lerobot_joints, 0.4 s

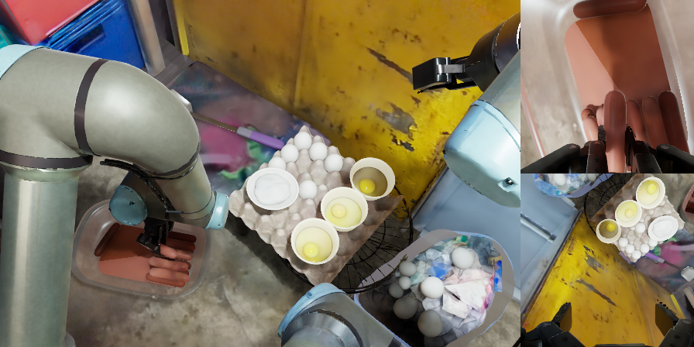R joints 45 -127 111 -96 -71 -42, 371 -264 727, 48 -1 -88, -2 100 -2, 87. L joints 75 -41 122 -150 -90 105, 389 241 80, -36 11 -93, 80 -47 -36, 21. Camera -17 16 1232, 46 -3 -89, -4 -100 1
{"right_j1.pos": 45.2, "right_j2.pos": -127.2, "right_j3.pos": 110.7, "right_j4.pos": -95.5, "right_j5.pos": -71.3, "right_j6.pos": -41.8, "right_grip.pos": 99, "left_j1.pos": 74.8, "left_j2.pos": -40.5, "left_j3.pos": 122.5, "left_j4.pos": -149.9, "left_j5.pos": -89.8, "left_j6.pos": 104.9, "left_grip.pos": 24}

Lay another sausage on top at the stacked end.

{"right_j1.pos": 45.2, "right_j2.pos": -127.2, "right_j3.pos": 110.7, "right_j4.pos": -95.5, "right_j5.pos": -71.3, "right_j6.pos": -41.8, "right_grip.pos": 100, "left_j1.pos": 72.8, "left_j2.pos": -37.8, "left_j3.pos": 118.4, "left_j4.pos": -143.9, "left_j5.pos": -92.1, "left_j6.pos": 88.1, "left_grip.pos": 23}
